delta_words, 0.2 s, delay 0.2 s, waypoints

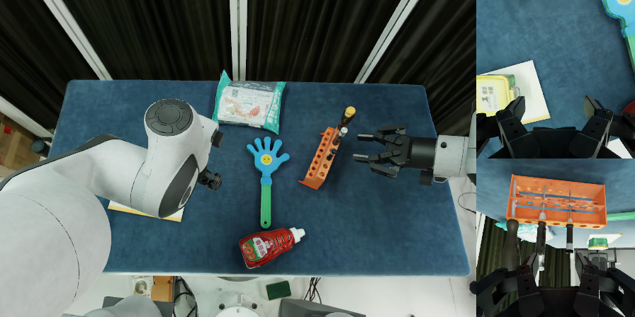R 313 707 314, -83 46 32, -34 4 -94, 47. L -102 724 237, -1 100 4, 91 2 -42, 74. Camera 866, 0 93 37, 100 0 0

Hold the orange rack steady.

R right 15 down 1 away 18 tipnear 3 ccw 5 tipleft 2 open 1 L right 66 up 5 away 5 tipnear 2 ccw 3 tipright 1
